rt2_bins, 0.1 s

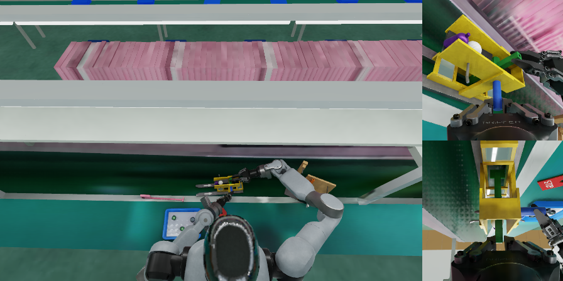R 491 -51 145, -10 92 -39, -99 -10 0, 14. L 427 -58 100, 70 -52 -50, 6 -65 76, 15. Camera -81 37 1383, 57 3 -82, 2 -100 -2

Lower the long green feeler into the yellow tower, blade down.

0 128 128 128 128 128 128 170 128 128 128 128 128 128 169
